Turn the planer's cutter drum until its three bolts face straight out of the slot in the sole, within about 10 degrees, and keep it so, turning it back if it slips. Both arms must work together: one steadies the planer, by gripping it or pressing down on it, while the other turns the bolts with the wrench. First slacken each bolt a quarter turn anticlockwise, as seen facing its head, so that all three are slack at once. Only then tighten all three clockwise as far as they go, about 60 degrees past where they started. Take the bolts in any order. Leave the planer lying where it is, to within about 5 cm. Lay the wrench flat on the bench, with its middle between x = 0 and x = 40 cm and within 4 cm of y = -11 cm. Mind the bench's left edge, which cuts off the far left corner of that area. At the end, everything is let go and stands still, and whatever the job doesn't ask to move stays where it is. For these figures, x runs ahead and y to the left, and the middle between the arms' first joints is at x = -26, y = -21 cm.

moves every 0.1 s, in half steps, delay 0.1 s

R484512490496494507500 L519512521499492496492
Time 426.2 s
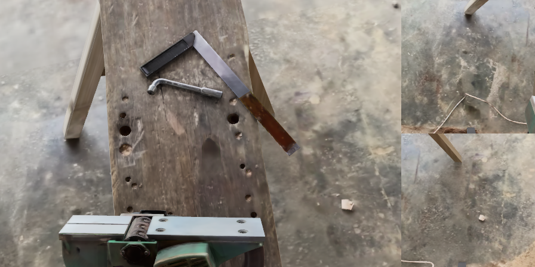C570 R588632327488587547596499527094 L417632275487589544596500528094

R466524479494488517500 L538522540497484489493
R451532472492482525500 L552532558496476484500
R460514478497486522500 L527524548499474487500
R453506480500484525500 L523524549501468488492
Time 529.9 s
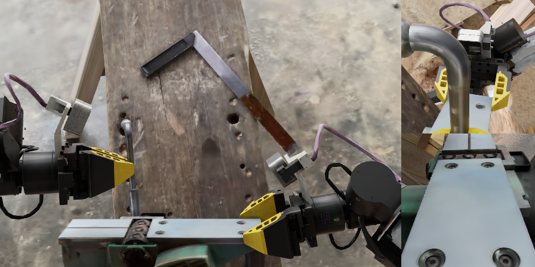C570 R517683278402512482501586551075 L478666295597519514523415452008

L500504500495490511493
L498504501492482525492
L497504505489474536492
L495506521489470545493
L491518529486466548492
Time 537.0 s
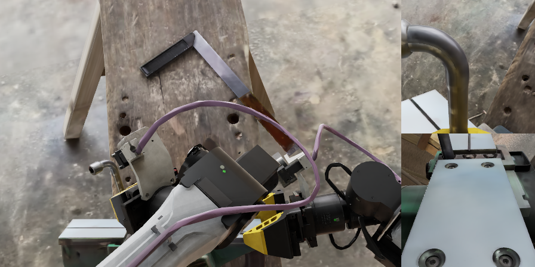C570 R517683278402512482501586551075 L474669286433568530569542559008

L533540475455522499492
L524526487464524504492
L515510499473522508492
L509508496481514503492
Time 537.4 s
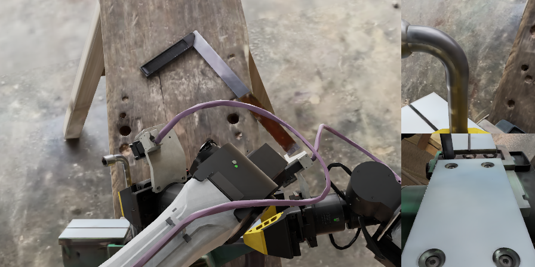C570 R517683278402512482501586551075 L476670287432568529572552546008

L508508494485508501492
L504506491490504498493
L504506491491504496492
L504506491491504496492
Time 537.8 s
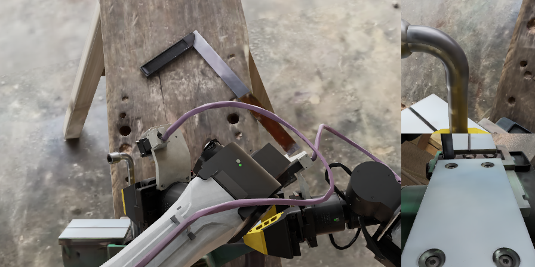C570 R517683278402512482501586551075 L477670287432567529573555541008

L504506491491502496493
L502504490493502496492
L502504490495500497492
L502504490495500497492
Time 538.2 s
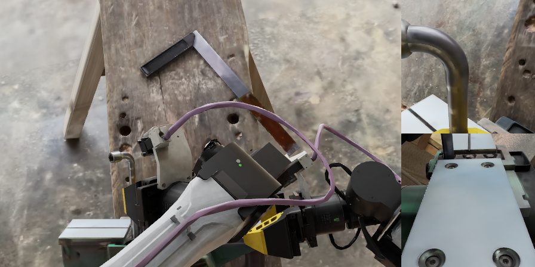C570 R517683278402512482501586551075 L477671288433568530573556539008

L501506488496506484493
L499506485495514472492
L499506487497518462492
L501508488496522458492
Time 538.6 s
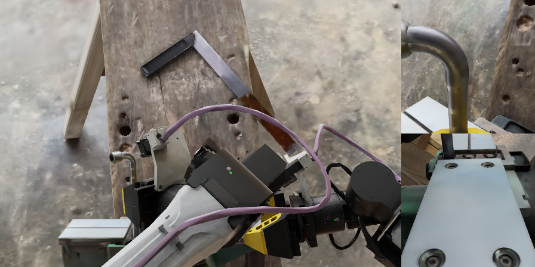C570 R517683278402512482501586551075 L477671287439572534579550536008

L501510488494524459492
L501510488493528461492
L503512488491528461493
L503512486491530463493
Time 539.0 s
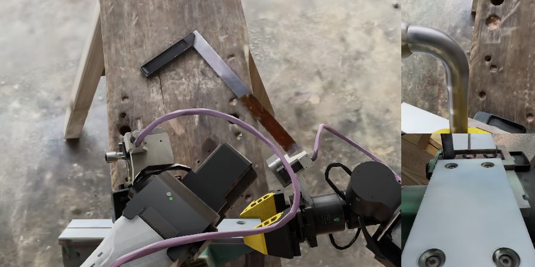C570 R517683278402512482501586551075 L477671287460582541591530528008

L504512484491530463493
L506512485491530461493
L506512483491532461492
L504514483493532461493
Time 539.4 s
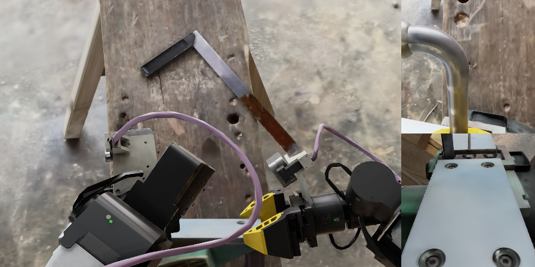C570 R517683278402512482501586551075 L477671288483587545598511517008

L507512481493532461492
L507512481493532461492
L507514481493530461492
L507514479494530459492
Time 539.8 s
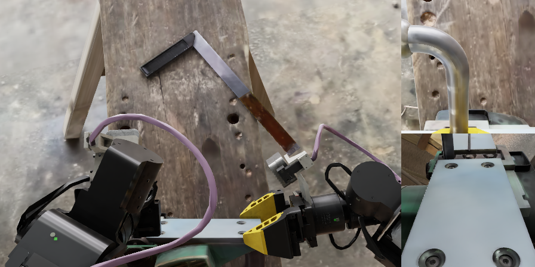C570 R517683278402512482501586551075 L477671288507588547599490504008

L507514479495530460493
L507512479496530458492
L507512479495528462492
L509512480496526466492
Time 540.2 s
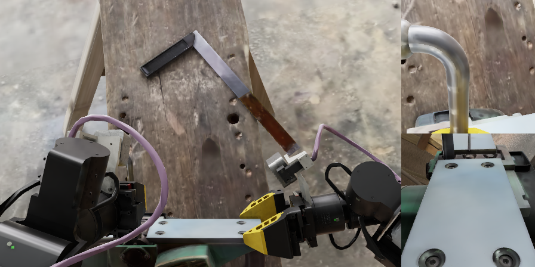C570 R517683278402512482501586551075 L477671288531583546595469492008

L509512480496524468492
L509512480496524468493
L509512482496524468493
L509510482496524468493
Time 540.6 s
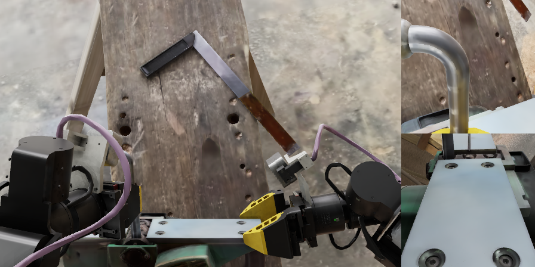C570 R517683278402512482501586551075 L477671288548576543588455482008

L507512481494518476493
L500500500500500500493
L500500500500500500493
hold
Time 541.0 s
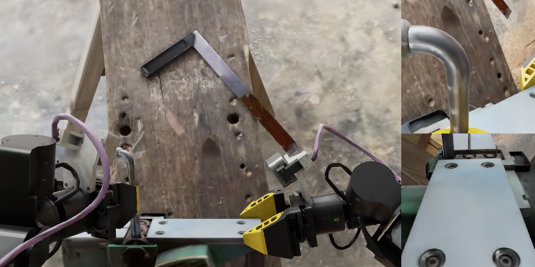C570 R517683278402512482501586551075 L478671288556572541583449476008

hold
L496502499
L497502497498490510493
L497502497497482522493
L494500499496474532493
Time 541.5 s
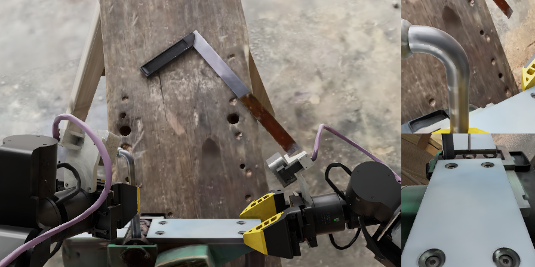C570 R517683278402512482501586551075 L478671288554573541584451477008

L494500499495470538493
L490492516494476525493
L488482532495480513493
L487474544495486503493
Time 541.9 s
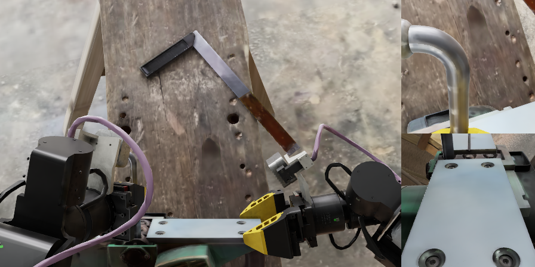C570 R517683278402512482501586551075 L478671288538582543593466484008

L489464555501488502493
L490460549510490500493
L491458545515490498493
L492462539517492498492
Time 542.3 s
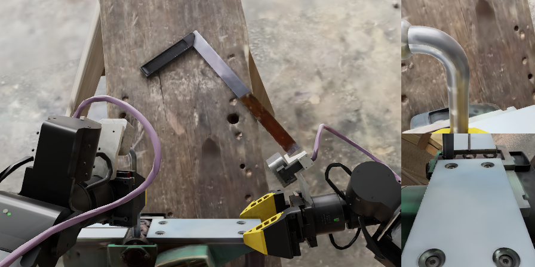C570 R517683278402512482501586551075 L478671290535586537594467488008

L493468537517492498492
L495470538517492498492
L494470540519492497492
L495472538517494498492
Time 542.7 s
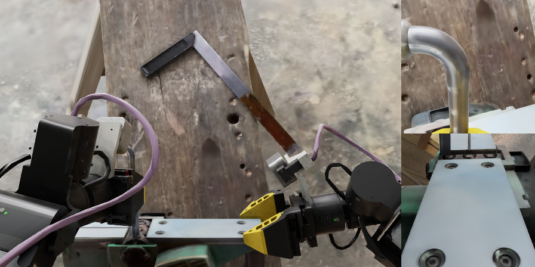C570 R517683278402512482501586551075 L477670290535586537594467489008

L496476532515494498492
L500482525513496499492
L501492515508498500492
L501498506
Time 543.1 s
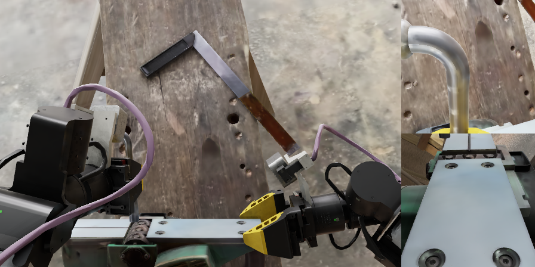C570 R517683278402512482501586551075 L477667294534583544594467489008

hold
L501502496
L501504496
L501504496
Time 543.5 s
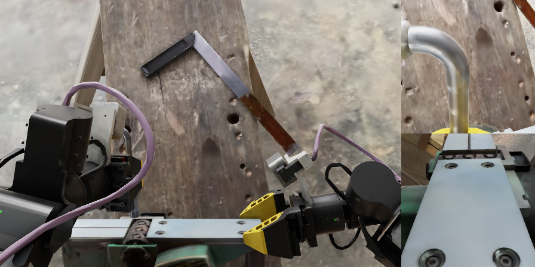C570 R517683278402512482501586551075 L477666295534583545594467489008

L501504496
L501504496
L501504496
L501504496
L501504496
L501504496
L501504496
L499504496
L499504498
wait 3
L493508502496486499493
L484518504492472500493
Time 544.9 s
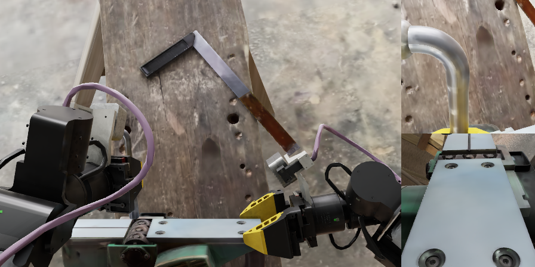C570 R517683278402512482501586551075 L477667295534583545594467490008

L478524507489460501493
L477528511489454501493
L476530513489452501493
L477532511489452503493
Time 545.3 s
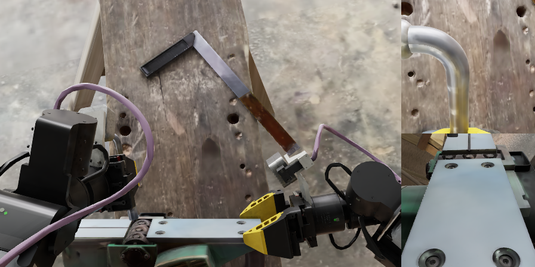C570 R517683278402512482501586551075 L474670295526585546594468507008

L481528510491464502493
L484526504493468502493
L485524501495472503493
L488522499495476503493
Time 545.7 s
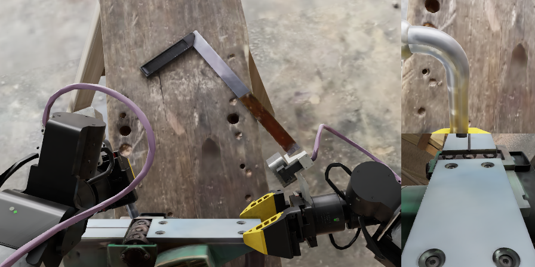C570 R517683278402512482501586551075 L471673295517587547592469525008

L489518495495480503493
L489516493497484503493
L492514490497486503493
L494510490499488504493
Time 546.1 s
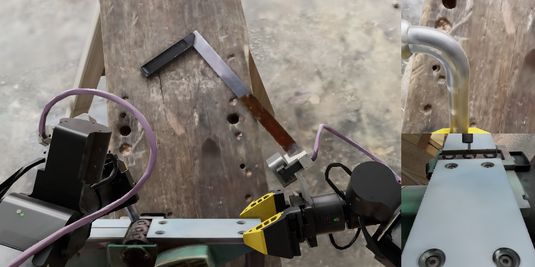C570 R517683278402512482501586551075 L470676294512588546590471533008

L495502495501492502493
L494498499501494502493
L496496501
L497498503
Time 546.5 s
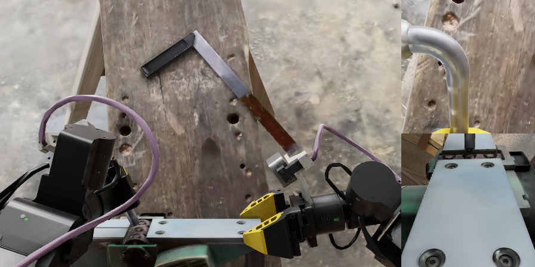C570 R517683278402512482501586551075 L470677293510589545589471536008

L498498501
L498498501
L498498501
hold
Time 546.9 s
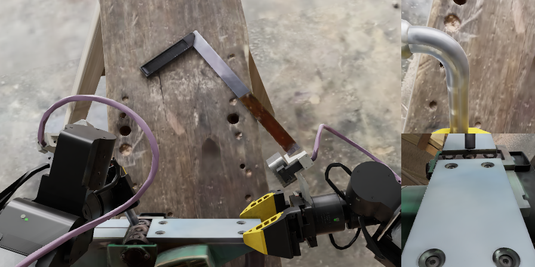C570 R517683278402512482501586551075 L469677293509589546588472537008

hold
hold
hold
L503498497
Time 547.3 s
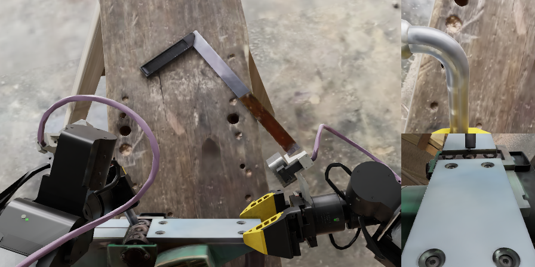C570 R517683278402512482501586551075 L469677293508589546588472537008

L506498493500502500493
L505502489
L502506484
L500510482
L498514481
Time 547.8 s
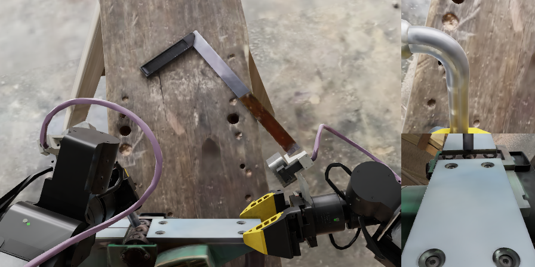C570 R517683278402512482501586551075 L470676292509588546589472536008

L499512485
L499510487
L500514484496502501493
L500518482492502500492
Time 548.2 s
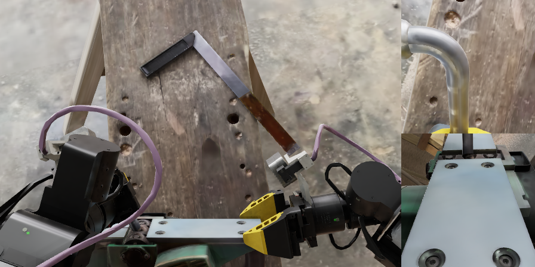C570 R517683278402512482501586551075 L470677291509588548589471537008

L499526471485504501492
L499532461479506501493
L513530462478508497493
L526526463480510491493
L537520466481510485493
L549516469482512481493
L549516469482512479493
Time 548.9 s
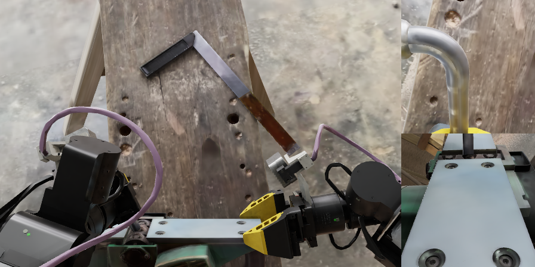C570 R517683278402512482501586551075 L470677290508588548589472536008

L555514470483522486493
L558514473486530490493
L559516471485540501493
L553518468483548510493
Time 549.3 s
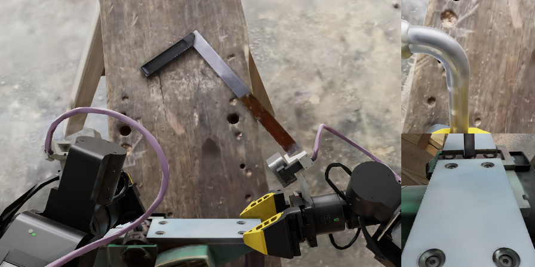C570 R517683278402512482501586551075 L471677291508587548591474533008

L547520468484550517493
L539522468482550522493
L528516478487542519493
L517510488491532518493
